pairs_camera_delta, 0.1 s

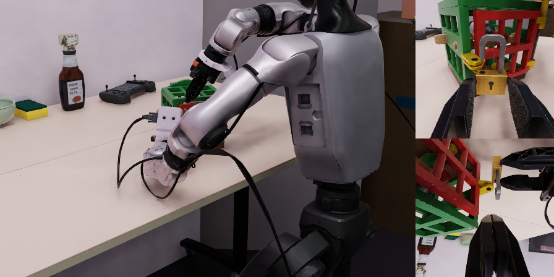R -41 -91 1262, -49 78 40, -23 33 -92, 0. L -59 -6 1270, 23 -32 92, 97 8 -22, 30. Camera 466, 0 -95 -32

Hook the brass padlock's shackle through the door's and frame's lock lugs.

R: position x=+0 y=+0 z=+0 rotation rx=+0.1 ry=+0.1 rz=+0.0 | L: position x=-1 y=+0 z=+5 rotation rx=-0.3 ry=-0.1 rz=-0.2 grip=-30
